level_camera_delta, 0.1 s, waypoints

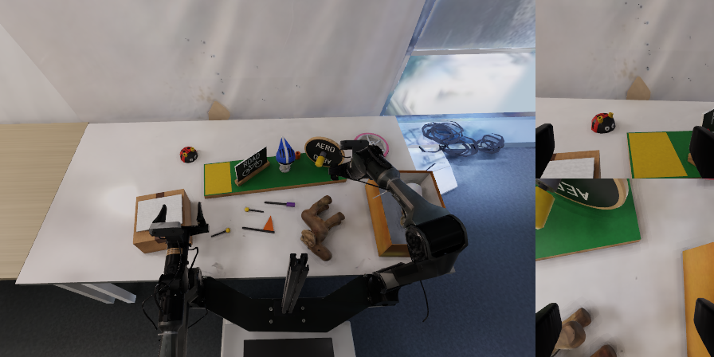R 271 790 532, 6 92 38, 100 -5 -2, 97. L -266 741 382, -8 2 100, 100 3 8, 99. Camera 966, -1 84 55, 100 1 0

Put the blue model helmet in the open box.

R403492544505492504501 L500500500500500500501
